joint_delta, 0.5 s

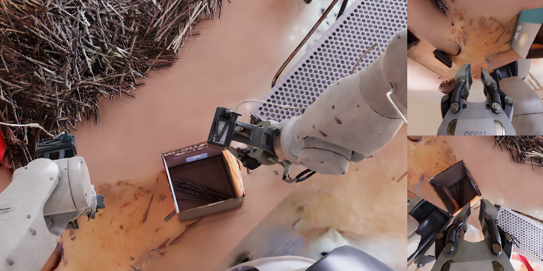R joints -146 77 94 -123 38 7 -25, 375 -137 178, 43 42 -80, 69 -72 0, 18. L joints 12 -52 9 -95 -6 36 -68, 402 164 198, 0 0 -100, -31 -95 0, 19. Camera 149 62 1383, 22 -13 -97, -50 -86 0

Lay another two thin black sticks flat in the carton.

R498388365503334479376501 L500500500500500500500501
